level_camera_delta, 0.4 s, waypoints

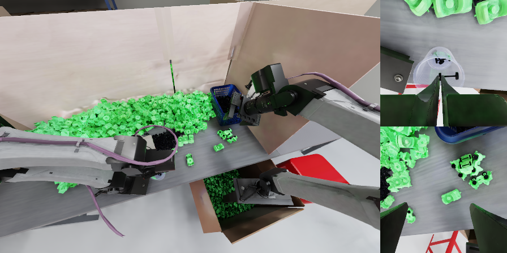R 192 371 320, -22 80 56, 93 34 -11, 87. L -159 492 134, -12 93 35, 93 -2 37, 2. Camera 569, -1 79 61, 100 2 0

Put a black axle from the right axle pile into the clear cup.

R500500500500500500501 L496536499500498503498
